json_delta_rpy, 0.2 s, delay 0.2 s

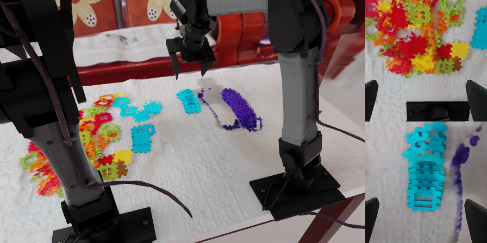R 416 -83 118, 47 3 -88, 1 -100 -3, 86. L 270 274 302, 46 -1 -89, -1 -100 1, 87. Camera -278 136 529, 73 -21 -65, -27 -96 0

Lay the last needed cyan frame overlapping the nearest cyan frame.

{"right": {"position": {"x": 0.4, "y": 0.3, "z": 0.9}, "rotation": {"roll": -0.1, "pitch": -0.2, "yaw": 0.1}, "grip": 1.00}}
